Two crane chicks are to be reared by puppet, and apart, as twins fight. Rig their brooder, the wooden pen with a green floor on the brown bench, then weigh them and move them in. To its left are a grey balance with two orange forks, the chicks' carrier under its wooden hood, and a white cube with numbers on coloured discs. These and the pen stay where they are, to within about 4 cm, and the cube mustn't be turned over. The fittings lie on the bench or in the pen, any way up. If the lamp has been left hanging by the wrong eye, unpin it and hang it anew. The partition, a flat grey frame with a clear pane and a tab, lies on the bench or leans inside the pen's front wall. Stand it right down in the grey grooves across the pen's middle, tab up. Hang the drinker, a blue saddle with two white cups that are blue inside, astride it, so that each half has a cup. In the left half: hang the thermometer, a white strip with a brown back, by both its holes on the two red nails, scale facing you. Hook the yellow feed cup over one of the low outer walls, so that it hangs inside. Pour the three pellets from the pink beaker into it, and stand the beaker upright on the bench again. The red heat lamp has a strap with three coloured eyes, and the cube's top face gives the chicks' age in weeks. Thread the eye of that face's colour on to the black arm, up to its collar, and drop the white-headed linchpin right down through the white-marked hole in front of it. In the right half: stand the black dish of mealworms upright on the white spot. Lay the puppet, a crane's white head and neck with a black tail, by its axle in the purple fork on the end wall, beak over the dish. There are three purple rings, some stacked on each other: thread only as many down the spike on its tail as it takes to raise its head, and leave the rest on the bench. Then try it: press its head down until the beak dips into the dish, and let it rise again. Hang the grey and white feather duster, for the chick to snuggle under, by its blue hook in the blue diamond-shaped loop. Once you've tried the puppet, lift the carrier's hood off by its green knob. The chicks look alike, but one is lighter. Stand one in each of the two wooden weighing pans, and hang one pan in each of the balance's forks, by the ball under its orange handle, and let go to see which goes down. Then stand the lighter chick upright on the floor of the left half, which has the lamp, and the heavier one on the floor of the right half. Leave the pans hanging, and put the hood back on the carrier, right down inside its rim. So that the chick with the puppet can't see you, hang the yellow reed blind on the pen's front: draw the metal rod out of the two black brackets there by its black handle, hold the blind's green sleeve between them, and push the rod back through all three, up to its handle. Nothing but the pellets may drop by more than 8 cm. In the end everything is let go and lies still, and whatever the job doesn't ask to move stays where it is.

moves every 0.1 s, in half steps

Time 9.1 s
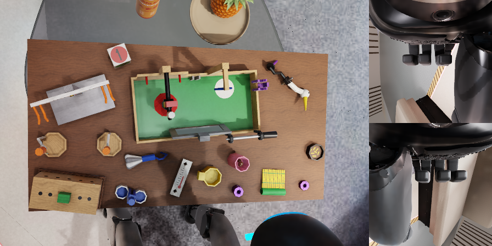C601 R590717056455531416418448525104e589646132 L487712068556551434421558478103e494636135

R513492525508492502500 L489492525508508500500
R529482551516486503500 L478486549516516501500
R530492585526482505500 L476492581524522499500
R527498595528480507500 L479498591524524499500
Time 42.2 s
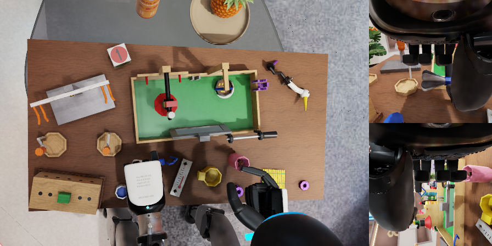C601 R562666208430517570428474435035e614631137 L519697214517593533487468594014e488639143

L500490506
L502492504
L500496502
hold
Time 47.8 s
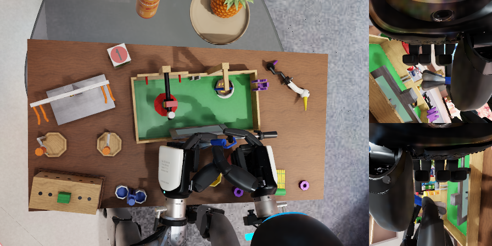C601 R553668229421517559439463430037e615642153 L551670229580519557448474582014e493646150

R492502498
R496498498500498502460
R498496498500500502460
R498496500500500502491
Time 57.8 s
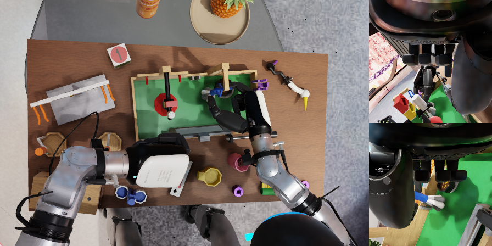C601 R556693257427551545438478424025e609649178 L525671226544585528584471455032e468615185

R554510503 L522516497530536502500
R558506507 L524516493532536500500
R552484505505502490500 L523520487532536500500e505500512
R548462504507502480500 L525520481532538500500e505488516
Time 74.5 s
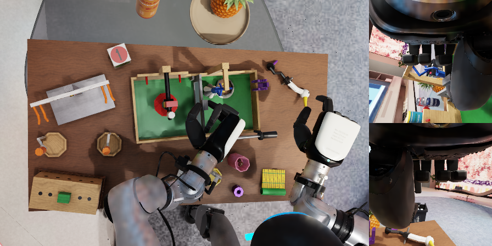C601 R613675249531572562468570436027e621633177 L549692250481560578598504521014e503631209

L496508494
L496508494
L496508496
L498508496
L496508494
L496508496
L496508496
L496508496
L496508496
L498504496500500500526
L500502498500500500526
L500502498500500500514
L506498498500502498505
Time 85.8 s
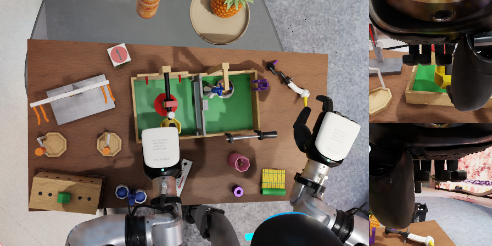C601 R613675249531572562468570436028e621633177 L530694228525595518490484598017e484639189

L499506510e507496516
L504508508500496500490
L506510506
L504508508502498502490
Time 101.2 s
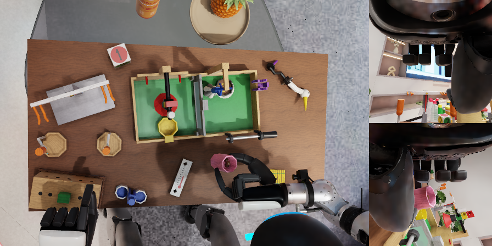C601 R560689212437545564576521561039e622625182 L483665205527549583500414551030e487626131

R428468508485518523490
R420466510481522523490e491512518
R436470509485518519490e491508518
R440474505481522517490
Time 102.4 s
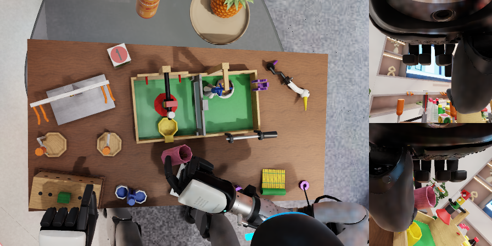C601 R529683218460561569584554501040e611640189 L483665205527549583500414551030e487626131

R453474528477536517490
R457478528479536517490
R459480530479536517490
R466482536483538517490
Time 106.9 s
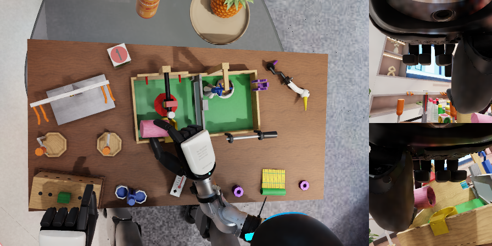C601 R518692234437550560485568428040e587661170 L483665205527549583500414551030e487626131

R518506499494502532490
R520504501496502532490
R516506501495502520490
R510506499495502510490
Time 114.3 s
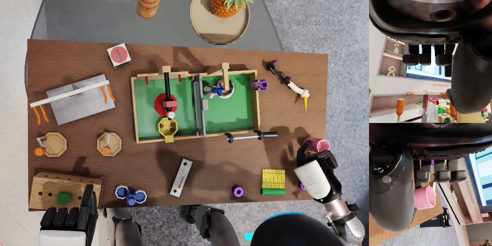C601 R633704219539554575586507450040e622632160 L483665205527549583500414551030e487626131

R530508500499502490490
R530510498499502490490
R528506497499502490490
R530502496498502490490
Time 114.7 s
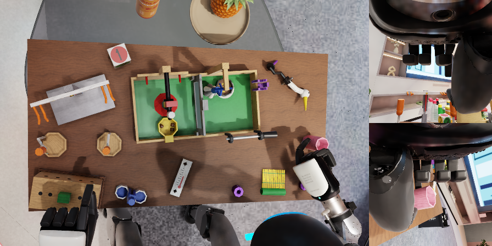C601 R634706220539552576587507450040e621635160 L483665205527549583500414551030e487626131

R528500493496502492490
R528502493496502492490
R528500493496504492490
R528500493496504492490
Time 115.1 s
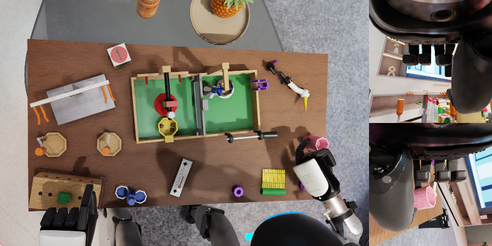C601 R634706220539552576587506451040e621635160 L483665205527549583500414551030e487626131

R524500497498504494490
R518498499
R516498499
R508498500
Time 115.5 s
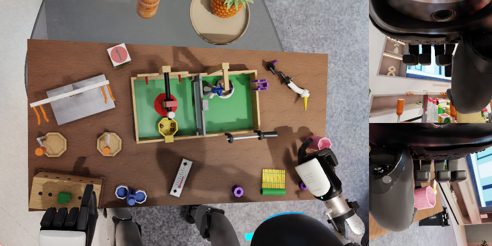C601 R636706220540552575587504451040e621635160 L483665205527549583500414551030e487626131

R506498500
hold
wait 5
R500500500 L512504497497512512500
R500504500 L524506495495524522500
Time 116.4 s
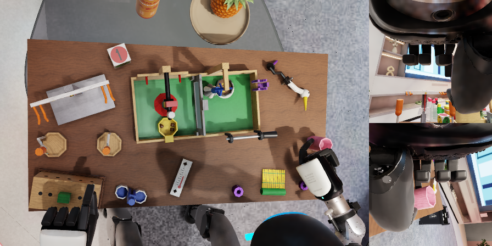C601 R637706219541552575587503450040e621635160 L484665205529551581505415552030e486625131

R498502502502500500528 L532510492492532530500
R498504500500500500528 L532508492492534532500
R498504498498500500517 L530510493490536533500
R494502498500500500506 L530512494490536533500
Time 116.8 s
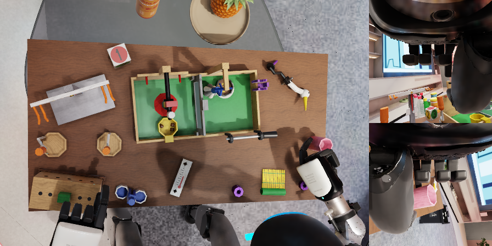C601 R638706219542552574586503449052e621635159 L489667203535561571531421553030e483622132

R483502483500498502505 L526512493488536531500
R470500469502498502505 L526512493487536529500
R462502458500498502505 L522512493487536529500
R460500458 L522514493487536529500
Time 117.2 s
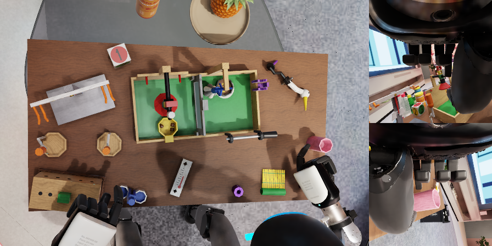C601 R635706213543552574586502448053e621634157 L494669202538572558555432548030e478617135

R459470472510502509500 L520514491487536527500
R461442486517510517500 L520514491487536525500
R470446502517510515500 L512510493491524518500
R473438517521512517500 L510508494491522516500
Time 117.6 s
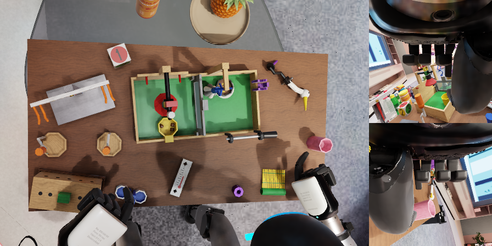C601 R630699210543550575583512445053e622629154 L497671201538581546572444541030e474613138

R469432516521514521500 L510510494489526519500
R471442511517512519500 L508508496491524516500
R465438528517512523500 L508510494491524516500
R462436534517514527500 L508512494491526518500
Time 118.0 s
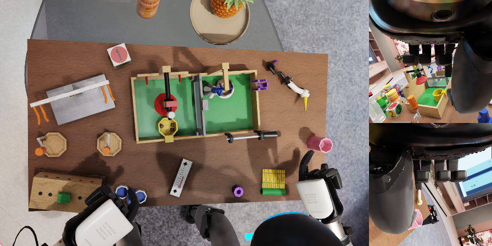C601 R626689212544548576576526440053e623625154 L499673199535587535583454532030e471611142

R465446530515514523500 L508510494493524516500
R464450540515514525500 L506510494493524516509
R460450548513514527500e502486504 L506512496491528518509
R460456544511512527500e502488500 L506512498493524516505
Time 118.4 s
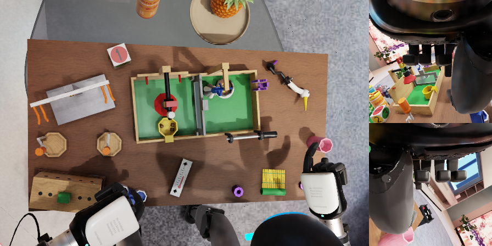C601 R623682218545550574564539434053e625622156 L500675198531592524591464520031e468608148

R453458556513510527495 L506512496493524514505
R449460569511510529495 L506514494493526516505
R453468560507508528500 L504514492493524516500
R453472560507510528480 L505518488491526518500
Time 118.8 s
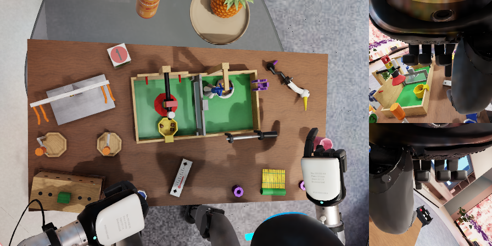C601 R618677228544553572552550431048e625622159 L501677196525596515596473507033e466607153

R453476568507512530480e494530506 L505520486491532522500
R458482548505506522495e496524500 L503516490493524516500
R458490548503506520500 L503516488495520514500e496486532
R455482566505512522500 L501518488493522516500e496486538
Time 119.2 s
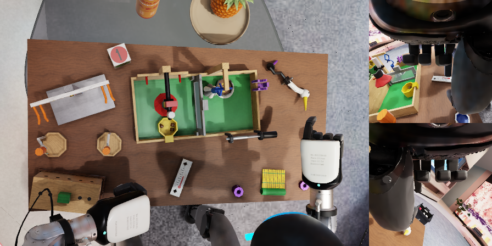C601 R614676238544558568537557427034e624628160 L501680194516598507598484492033e464605159

R451484567505510524500 L506514492495524516500
R457500552501512520500 L507516490495520516500
R464502546503512516500 L505516486495518516500
R466498544505512514500 L505516488495518514500
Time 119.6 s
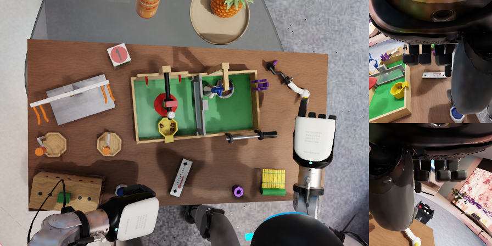C601 R608679247543565563521560423034e620638164 L502683192506600502598494479033e464603165

R474494535504508508500 L503512490497514512500
R477490529506508506500 L504516492496510508500
R481488525508506506500 L504520494498506504500
R481484523508506504500 L502520496498504504500
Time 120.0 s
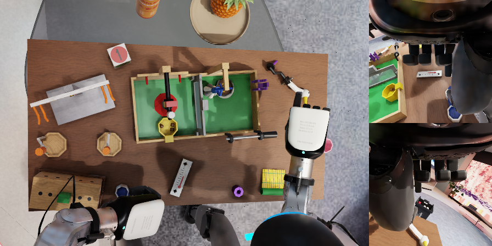C601 R606682251544568558512560421034e615644167 L503685190502600500596498473033e464604169

R483482521508506504500 L496520496
R483478523510506503500 L494520498500502506500
R485478523510506503500 L494520500500504506500
R485476523512506503500 L496520500500504504500
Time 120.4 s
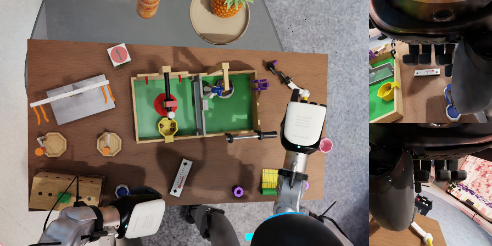C601 R605684252546570555506559419034e612648169 L503688190500600500596500471033e464605170

R487474519512502501500 L496514500
R489470515512498499500 L494508500
R489468515512496499500 L494504502
R489466515512496499500 L496502506
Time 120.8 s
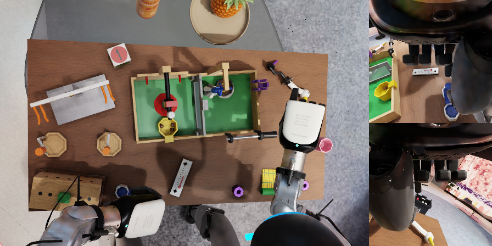C601 R605685252546570554504559419034e611649169 L503689189500600499596500471033e464606170

R489466515512496499500 L496502506
R489466515512496499500 L496502506
R491470512510498499500 L496502504
R493478510508498500500 L498502504
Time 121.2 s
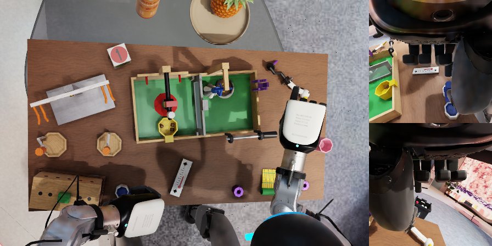C601 R604681254546568557506562422034e611649170 L503689189499600499596500471033e464606171

R496488506
hold
hold
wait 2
L502508500
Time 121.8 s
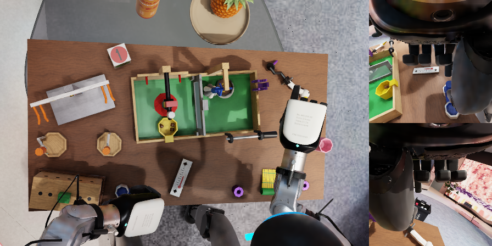C601 R603681254546567558506563422034e611649170 L503690190499600500596501470033e464607171

L504516500
L502520498
L498516494
L496514494
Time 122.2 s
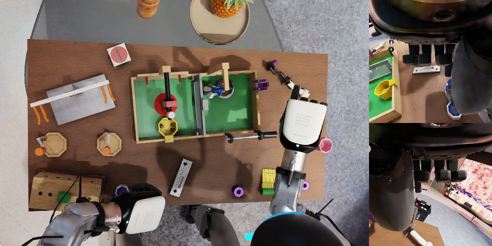C601 R603680254546567558506563423034e611649170 L504692190500600500596500470033e464610171

L498516496
L500518496
L498518494
L496514494e501498510
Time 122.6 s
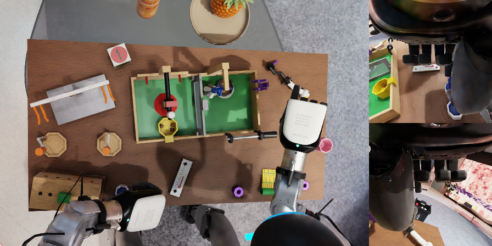C601 R603680254546567558506563423034e611649170 L504695190500600500596500470033e464612171

L496508494e501494510
L500502496
L504498498498500500463
L502498498498500500463
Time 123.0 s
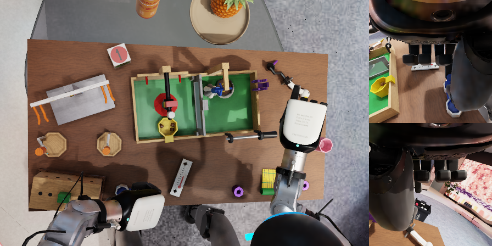C601 R603680254546567558506563423034e611649170 L504696190499600500595501470015e464612172

L502498496498500500491
L502498496498500500491
L502498498500500500491
hold
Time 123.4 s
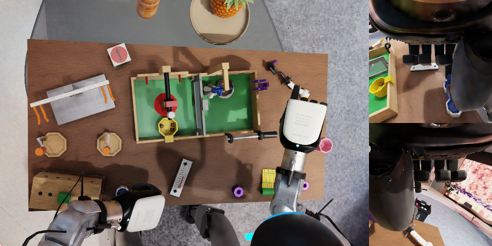C601 R603680254546567558506563423034e611649170 L504696189499600499595501470015e464611172

hold
L500500506
L500500504
hold
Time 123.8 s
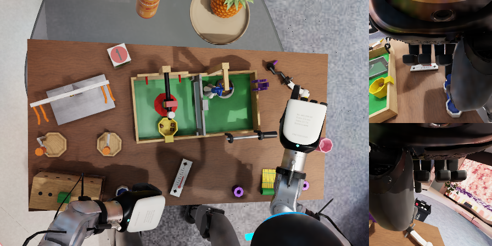C601 R603680254546567558506563423034e611649170 L504695189499600500595501470015e464611172

hold
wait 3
L500478500
L500456500
L529444519500492498491
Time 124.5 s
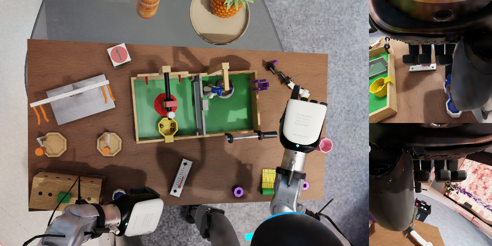C601 R603680254546567558506563423034e611649170 L502691189497600499595503470015e464607173

L558442543502482496491
L573450550500478494491
L566458541496478494491
L560466533494480494491
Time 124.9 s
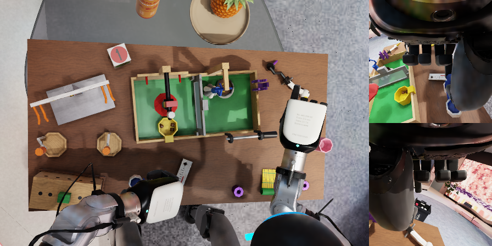C601 R603680254546567558506563423034e611649170 L514683200499600502598501481015e465605177

L553468527492482496491
L554466533492484496491
L552466533492484494491
L548468536492486494491
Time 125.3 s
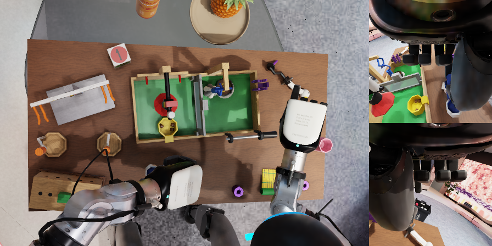C601 R603680254546567558506563423034e611649170 L523677208501600502599499490015e467609183

L544468540494486494491
L544468544494488494491
L544472546494490496491
L549472552496492496491
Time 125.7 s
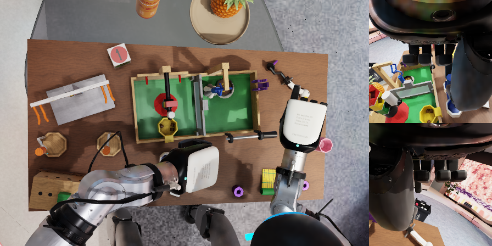C601 R603680254546567558506563423034e611649170 L532671217503600501600497496015e470614191

L547476552498492498491
L549484552498490500491
L553490557498488500491
L551492556498490500491
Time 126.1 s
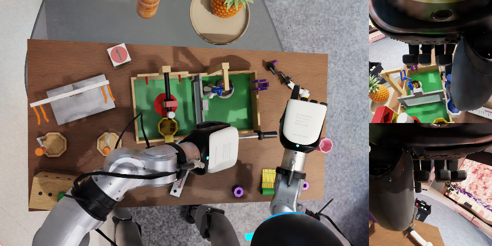C601 R603680254546567558506563423034e611649170 L541669226503600500600497500015e477619199

L542498548500490502491
L538500538500490504491
L534500534502492504491
L528498535504494502491
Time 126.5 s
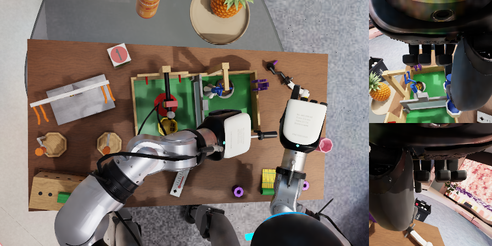C601 R603680254546567558506563423034e611649170 L547671230500600498600500505015e484621205

L519494529504496502491
L517496523
L517496521506498500491
L517498519506498498491
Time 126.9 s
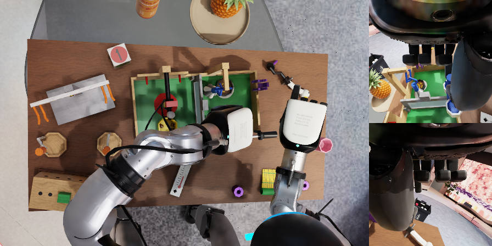C601 R603680254546567558506563423034e611649170 L548674232498600497600502507015e487623206

L519496521506498498491
L521494521506498498491
L519494519506500498491
L515488517508500498491
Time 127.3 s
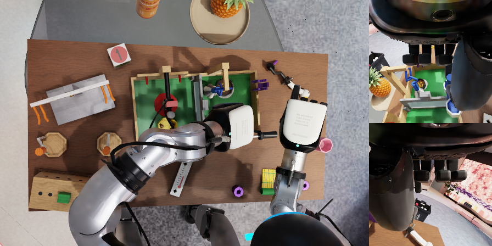C601 R603680254546567558506563423034e611649170 L549676233497600496600503508015e488624207

L513484515508500496491
L515482513506502496491
L515482511506502496491
L513482511506502496491
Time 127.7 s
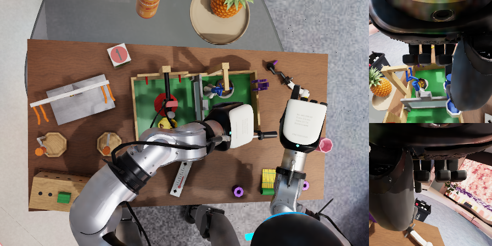C601 R603680254546567558506563423034e611649170 L550676234497600497600503508015e488624207

L513482511506502496491
L511484511506502496491
L508488508
L504492506
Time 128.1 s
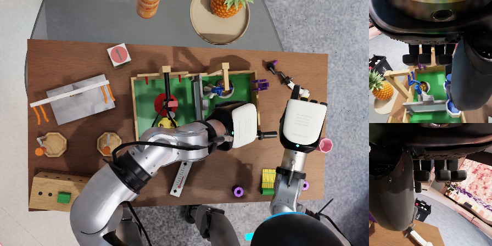C601 R603680254546567558506563423034e611649170 L551674235499600499600501508015e489623207

L502496502
hold
hold
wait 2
L496504502
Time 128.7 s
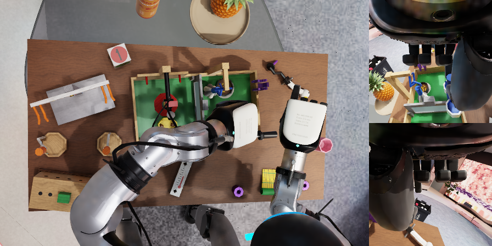C601 R603680254546567558506563423034e611649170 L551674235499600500600501507015e489623207

L490510504502498498491
L490516504
L492518502
L496518502
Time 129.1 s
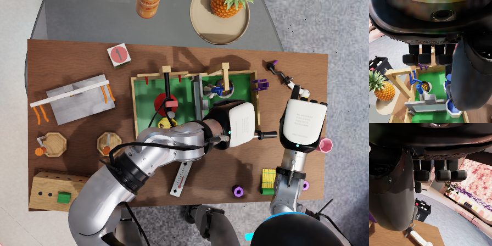C601 R603680254546567558506563423034e611649170 L550676236500600501600500508015e488624207

L496520500
L496518498
L496520494
L496522494
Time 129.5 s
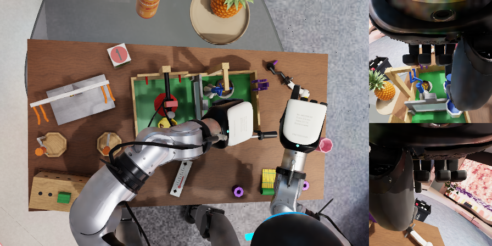C601 R603680254546567558506563423034e611649170 L550678236501600502600499508015e488625206

L496520494
L496514494
L496510494
L498508494
